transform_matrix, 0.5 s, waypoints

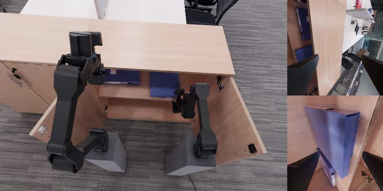R 436 -176 66, 78 31 -54, -57 1 -82, 80. L 276 230 660, 84 -4 -55, 55 2 84, 78. Camera -169 47 1152, 48 1 -88, 6 -100 2
right matrix: 0.253 -0.567 0.784 0.436 -0.949 0.010 0.314 -0.176 -0.186 -0.824 -0.536 0.066; gripper: 0.080
left matrix: 0.022 0.548 0.836 0.276 0.999 0.022 -0.040 0.230 -0.040 0.836 -0.547 0.660; gripper: 0.078

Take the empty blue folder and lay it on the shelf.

right matrix: 0.257 -0.564 0.785 0.429 -0.950 0.002 0.313 -0.178 -0.178 -0.826 -0.535 0.071
left matrix: 0.024 0.558 0.830 0.276 0.999 0.019 -0.041 0.229 -0.039 0.830 -0.557 0.657; gripper: 0.080
